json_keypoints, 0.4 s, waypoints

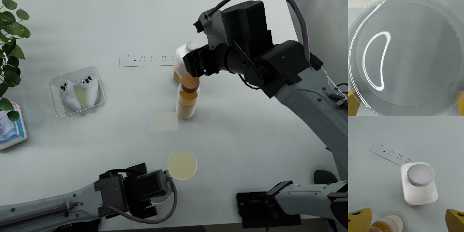R 383 -96 259, 62 36 -70, 48 -88 -3, 70. L 60 72 18, 6 -21 -98, -97 -24 -1, 93. Camera 47 5 719, 34 -4 -94, -5 -100 3
{"right": {"points": [308.3, -139.5, 343.3, 361.0, -56.9, 260.6, 404.2, -135.8, 258.3]}, "left": {"points": [52.6, 97.4, 135.4, 4.5, 59.0, 17.8, 114.7, 85.7, 18.6]}}

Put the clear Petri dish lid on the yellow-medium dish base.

{"right": {"points": [309.7, -141.0, 345.2, 364.1, -59.3, 262.6, 407.4, -138.6, 262.1]}, "left": {"points": [53.9, 94.2, 137.5, 6.6, 54.6, 19.9, 116.6, 83.3, 21.0]}}
